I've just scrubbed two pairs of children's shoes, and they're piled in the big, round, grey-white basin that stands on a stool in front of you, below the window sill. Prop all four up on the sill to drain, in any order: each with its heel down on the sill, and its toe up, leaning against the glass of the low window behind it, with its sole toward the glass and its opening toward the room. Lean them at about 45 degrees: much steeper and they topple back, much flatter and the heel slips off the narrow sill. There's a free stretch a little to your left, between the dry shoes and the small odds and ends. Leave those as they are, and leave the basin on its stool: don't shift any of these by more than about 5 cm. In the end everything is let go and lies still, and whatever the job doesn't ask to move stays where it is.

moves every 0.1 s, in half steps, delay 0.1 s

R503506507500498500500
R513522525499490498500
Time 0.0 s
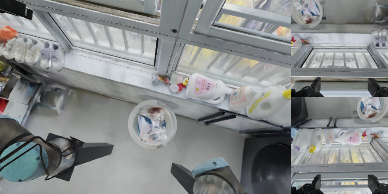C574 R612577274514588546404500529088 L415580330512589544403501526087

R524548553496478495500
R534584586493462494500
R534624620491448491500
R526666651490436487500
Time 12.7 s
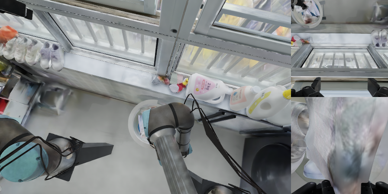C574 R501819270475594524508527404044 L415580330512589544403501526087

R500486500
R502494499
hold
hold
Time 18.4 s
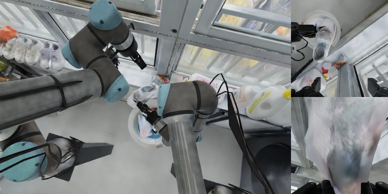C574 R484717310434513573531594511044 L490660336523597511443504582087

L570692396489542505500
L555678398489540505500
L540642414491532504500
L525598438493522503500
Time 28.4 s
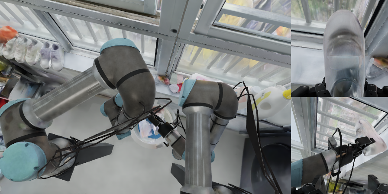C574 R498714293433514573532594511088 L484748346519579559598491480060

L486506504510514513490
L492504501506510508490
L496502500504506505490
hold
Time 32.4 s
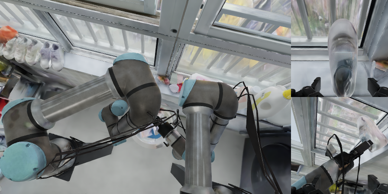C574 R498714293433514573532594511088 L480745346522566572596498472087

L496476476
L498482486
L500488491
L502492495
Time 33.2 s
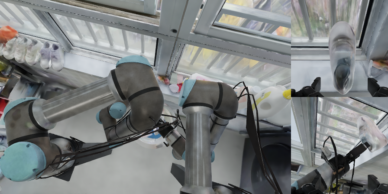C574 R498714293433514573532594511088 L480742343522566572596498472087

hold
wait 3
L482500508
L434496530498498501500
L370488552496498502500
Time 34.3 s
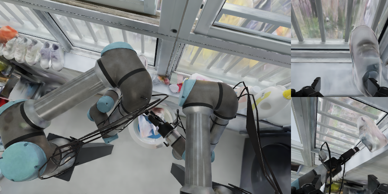C574 R498714293433514573532594511088 L460739351522567571596498473087

L356470521
L398478513
L434486505
L463494501
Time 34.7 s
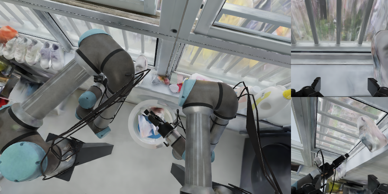C574 R498714293433514573532594511088 L442735354522566571596498472087

L482498499
L490500498
L495502498
L497502499
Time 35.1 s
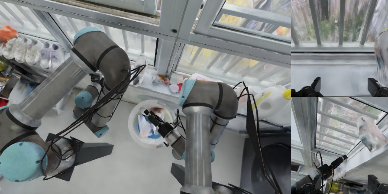C574 R498714293433514573532594511088 L439734354523566572596498472087

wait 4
R501502502
R501510508496502500500
R504522518490504502500
R507540530482506504500
R508556542474508505500
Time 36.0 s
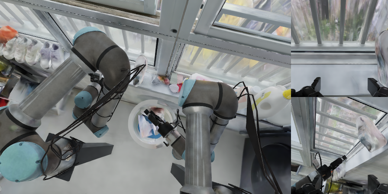C574 R498715294434515574531594509088 L439734354522566571596498472087

R509574555466510507500
R512590565458512508500
R513606573451514509500
R513620578445516509500
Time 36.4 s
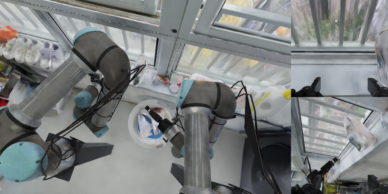C574 R500723300436523574529596495088 L439734354522566571596498472087

R514634579441516509500
R513646578435518507500
R512658576433520506500
R512666571429522503500
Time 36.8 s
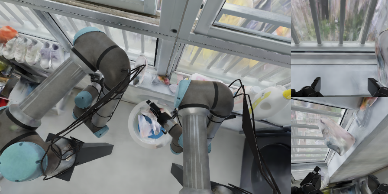C574 R501739309440538570524592470088 L439734354522566571596498472087

R511670563426524501500
R511674554425524499500
R511672543423524495500
R510670533422524493500
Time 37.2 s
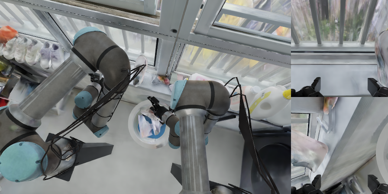C574 R503760317446558561519579442088 L439734354522566571596498472087

R512664521423524491500
R511654510424524488500
R512644501427522484500
R513632490430522481500
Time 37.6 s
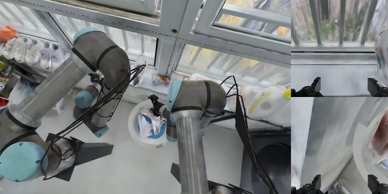C574 R504780319453577544514556418088 L439734354523566571596498472087

R514618483432520480500
R514602476436518479500
R516588471439516477500
R515574469445514476500
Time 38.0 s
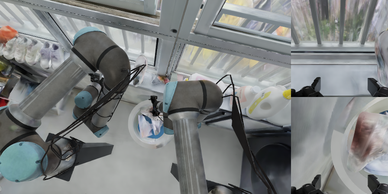C574 R506796317463590523510529405088 L439734354523566571596498472087

R514560467450512476500
R514548467455510478500
R513536470462508480500
R511526475468508483500
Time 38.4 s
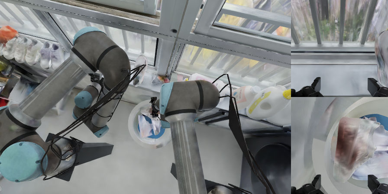C574 R508804313473596504506506400088 L439734354523566571596498472087

R509516481476506486500
R505510487482504490500
R504504494490502493500
R502500499494502496500
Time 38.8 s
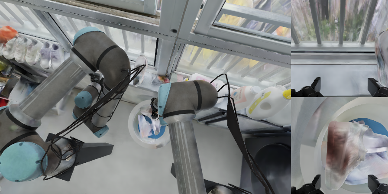C574 R509807310478597494504495400088 L439734354523566571596498472087

hold
R499498503
R500496504
R500496504
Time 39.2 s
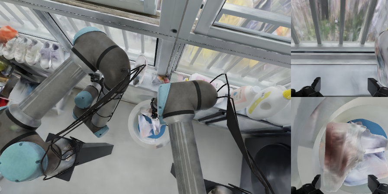C574 R509807309480598492503492400088 L439734354523566571596498472087

R499498503
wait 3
R496512502496500502500
R493522503493500503500
R490534502489500505500
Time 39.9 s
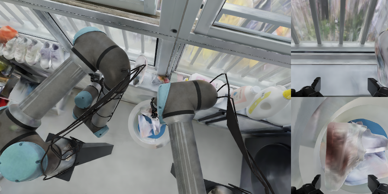C574 R509807310480598492503493400088 L439734354523566571596498472087

R488544499485502505500
R488550499483502506500
R490542498486502504500
R492542497490502502500
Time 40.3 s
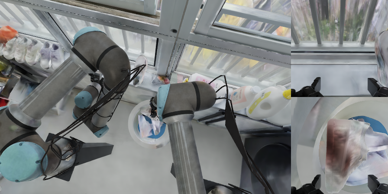C574 R507811311478597487503488401088 L439734354522566571596498472087

R491544495495502502500
R491546495
R488548492
R484550490
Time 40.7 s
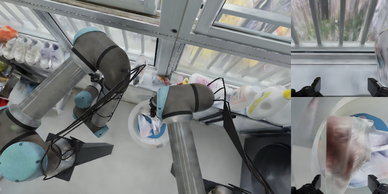C574 R506816312477596485502485401088 L439734354522566571596498472087

R486546489
R483542488
R483538486
R479536479
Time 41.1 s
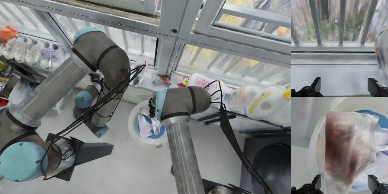C574 R505821311476596485502485401088 L439734354522566571596498472087

R479534472
R481528473
R481526473
R481522473
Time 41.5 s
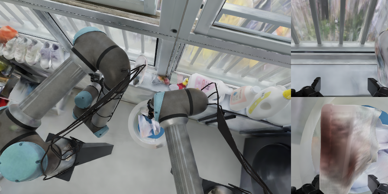C574 R502824309476596485502485401088 L439734354522566571596498472087

R486520478
R490514483
R494510487
R498508490498500501460
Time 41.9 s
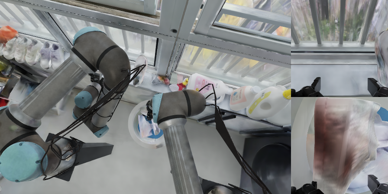C574 R500826307476596485502485401088 L439734354522566571596498472087

R498508490498500501460
R499506492498500501460
R500506491
R501504493497500499460
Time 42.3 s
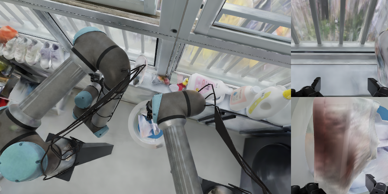C574 R500826307476596485502485401073 L439734354522566571596498472087

R501504493499500498460
R500504496499500498460
R500502496500500500460
R500490496500500500460
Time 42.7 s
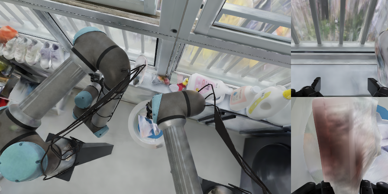C574 R500827306476596484502484401045 L439734354522566571596498472087

R500476496500500500460
R501464493500500500460
R501454497500500500460
R499448503
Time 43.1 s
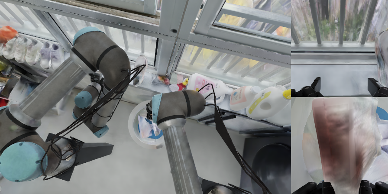C574 R500825305477596484502484401043 L439734354522566571596498472087

R499446503
R499458503
R500468504
R499480507
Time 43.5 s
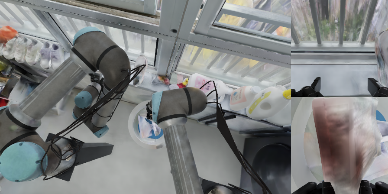C574 R500820304477596483502483401043 L439734354522566571596498472087

R499486507
R499490507
R499492507
R499494507
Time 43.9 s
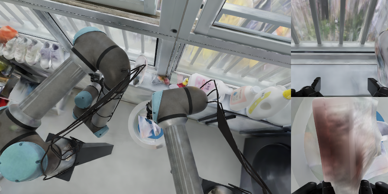C574 R500819304477596483502483401043 L439734354522566571596498472087

R499496507
R500498504
hold
hold
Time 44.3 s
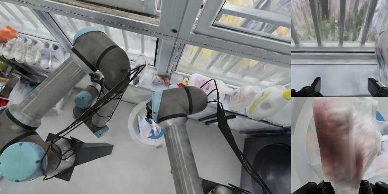C574 R500818305477596484502484401043 L439734354522566571596498472087

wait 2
R502500499499502503490
R503496497498512505490
R506490495494528511490
R511480491489546518490
R516468491483566525490
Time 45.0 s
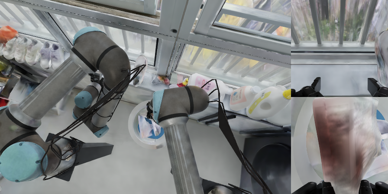C574 R500818305474595485498483401043 L439734354522566571596498472087

R520452491477582532490
R522436495472596539490
R525418497465608544490
R529400500459614551490
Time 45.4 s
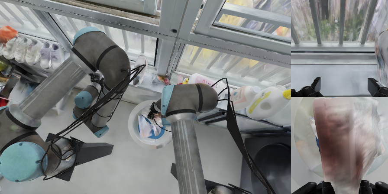C574 R503813304458590488470473408043 L439734354522566571596498472087

R531384506453618556490
R535368509451618562490
R539354513448614565490
R542346516449610567490
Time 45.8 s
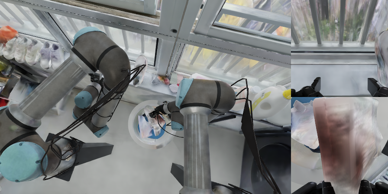C574 R506800304435576499441449438043 L439734354522566571596498472087

R548342518450600569490
R548344520453590567490
R548352518458578563490
R544366515464566556490
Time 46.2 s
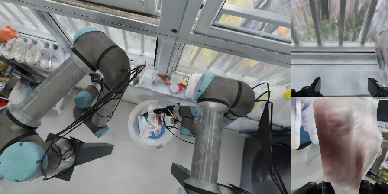C574 R511782307420557517440423478043 L439734354522566571596498472087

R538388511471552548490
R530416508479538536490
R520446504486524524490
R512468503491512515490
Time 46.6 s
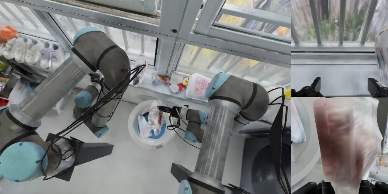C574 R516768308415543530455411501043 L439734354522566571596498472087

R505482502494506507490
R503492501
R500496500
hold
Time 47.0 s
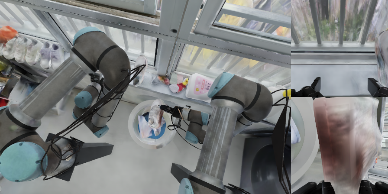C574 R517765309414541532459409505043 L439734354522566571596498472087

hold
hold
hold
hold
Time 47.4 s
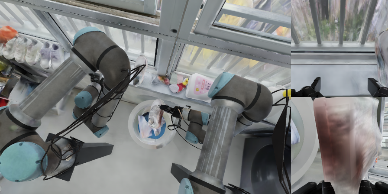C574 R517765309414541532459409506043 L439734354523566571596498472087

L521506493497502497500
L578522469484510490500
L658546431462518480500
L738566376439526471500
L710556386445524474500
L745564333427524474500
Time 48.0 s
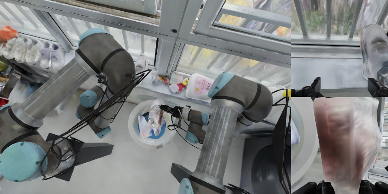C574 R517765309414541532459409506043 L454739348532573561593487467087

L680546364443518482500
L704548310425518485500
L649534349443514490500
L666532298427514493500
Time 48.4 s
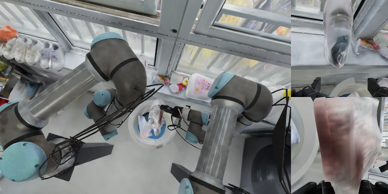C574 R517765309414541532459409506043 L479746329543583536588469465087

L661526268419512501500
L625518306435510503500
L609510304435508507500
L578504342451506509500
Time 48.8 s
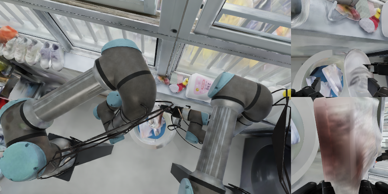C574 R517765309414541532459409506043 L498749306546589508586458471087

L552500387466504507500
L533500426478502505500
L517498460488500503500
L511498480494500501500
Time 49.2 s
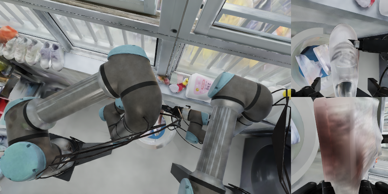C574 R517765309414541532459409506043 L505750290543590493587457476087

L507498490
L505498496
hold
hold
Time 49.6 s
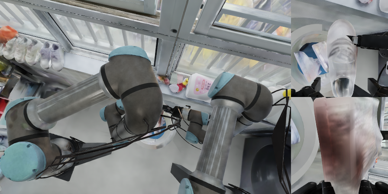C574 R517765309414541532459409506043 L506750289543590491587456477087

hold
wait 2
L515532500
L542590492499502498500
L552622490
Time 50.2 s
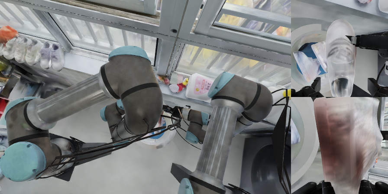C574 R517765309414541532459409506043 L507750288543590491587456477087

L545610488
L531580491
L515548493
L505526498
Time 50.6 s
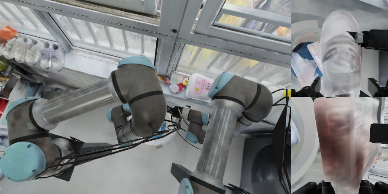C574 R517765309414541532459409506043 L513762287544589490586455477087

L501514497
L497506499
hold
hold
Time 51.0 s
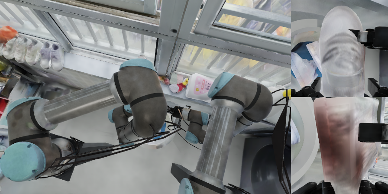C574 R517765309414541532459409506043 L513765287544589490586455477087

L498496501
L498496501
L498496501
L501496502
L503496501
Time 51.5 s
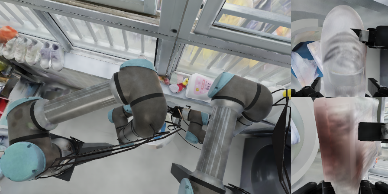C574 R517765309414541532459409506043 L513765287543590490587456477087

hold
hold
hold
hold
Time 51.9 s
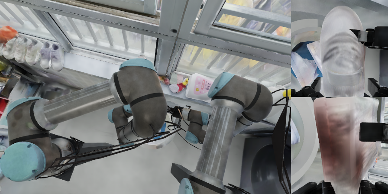C574 R517765309414541532459409506043 L513765287543590490587456477087

hold
L500502500498500501460
L500502500498500501460
L500502500498500501460
hold
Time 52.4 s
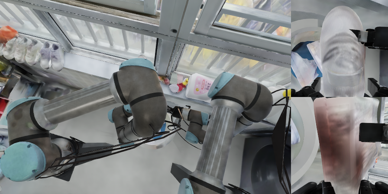C574 R517765309414541532459409506043 L513765287543590490587456477082

L500500500500500500460
L502500499500500500460
L502500499500500500460
L502500499500500500460
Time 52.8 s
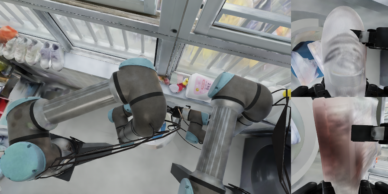C574 R517765309415541532459409506042 L513765287543590489587456477062

R500498500501500502540
R500498500501500502540
R500498500501500502540
R500498500500500500540
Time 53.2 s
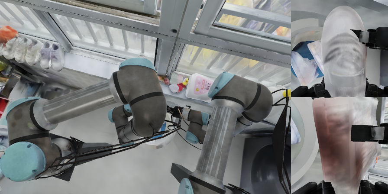C574 R517765309415541532459409506042 L513765287543590489587456477062

R500498500500500500540
R501500497500500500530
R501500497500500500515
R502500499500500500506
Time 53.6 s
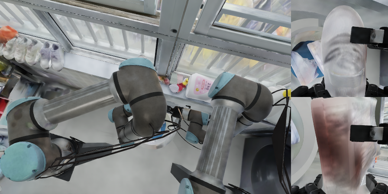C574 R517765309414540532460409506082 L513765287543590489587456477062

R500500500500500500506
hold
hold
hold
